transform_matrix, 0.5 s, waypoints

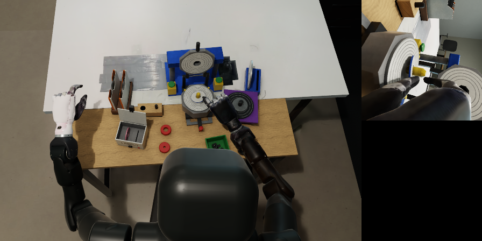R 540 -29 118, 62 72 -32, 14 30 94, 7, tips -19 91 179, -20 120 189, -27 87 128, -44 92 126, -64 97 121. L 479 395 241, 83 -35 -44, 54 25 80, 30, tips -2 101 164, -4 155 169, 13 111 115, 30 104 112, 46 110 111. Camera -16 42 1180, 40 1 -92, 5 -100 1
right matrix: -0.774 0.140 0.617 0.540 0.627 0.304 0.717 -0.029 -0.087 0.942 -0.323 0.118; gripper: 0.007; thumb: -0.019 0.091 0.179; index: -0.020 0.120 0.189; middle: -0.027 0.087 0.128; ring: -0.044 0.092 0.126; little: -0.064 0.097 0.121
left matrix: 0.172 0.537 0.826 0.479 0.901 0.254 -0.352 0.395 -0.399 0.805 -0.440 0.241; gripper: 0.030; thumb: -0.002 0.101 0.164; index: -0.004 0.155 0.169; middle: 0.013 0.111 0.115; ring: 0.030 0.104 0.112; little: 0.046 0.110 0.111

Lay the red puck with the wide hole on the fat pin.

right matrix: -0.795 0.446 0.411 0.503 0.606 0.539 0.586 0.009 0.040 0.715 -0.698 0.123; gripper: 0.013
left matrix: 0.171 0.537 0.826 0.479 0.901 0.255 -0.352 0.395 -0.399 0.804 -0.440 0.241; gripper: 0.034; thumb: -0.002 0.102 0.164; index: -0.004 0.154 0.169
